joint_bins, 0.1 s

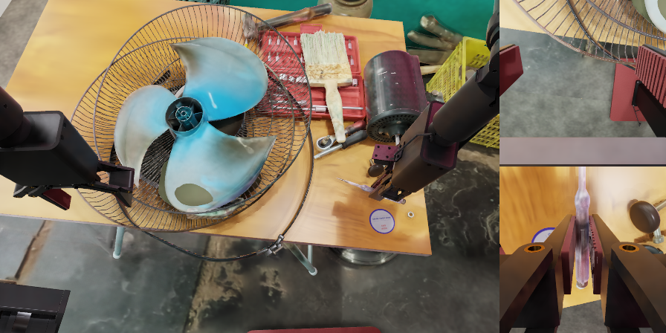R joints -19 84 44 -65 59 101 1, 413 -13 52, 1 0 -100, 92 -39 1, 10. L joints 50 72 -96 -112 -48 143 -50, 374 463 132, -1 -2 -100, 2 -100 2, 86. Camera 204 249 643, 41 -4 -91, -3 -100 3

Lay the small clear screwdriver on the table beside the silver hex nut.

120 131 137 119 118 135 140 0 128 128 128 128 128 128 128 255
